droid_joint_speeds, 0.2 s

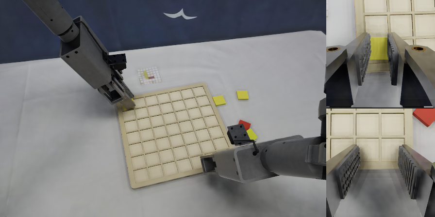R joints -51 93 45 -108 14 106 67, 397 -85 24, 43 5 -90, 9 -100 -2, 41. L joints 16 94 -52 -36 -71 79 48, 572 91 30, -5 -38 -92, -100 -4 7, 17. Camera 186 62 519, 58 -8 -81, -15 -99 -1

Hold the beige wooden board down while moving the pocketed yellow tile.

[0.00, 0.00, 0.00, 0.00, 0.00, 0.00, 0.00, 0.46, 0.00, 0.00, 0.00, 0.02, -0.01, 0.00, 0.02, 0.81]
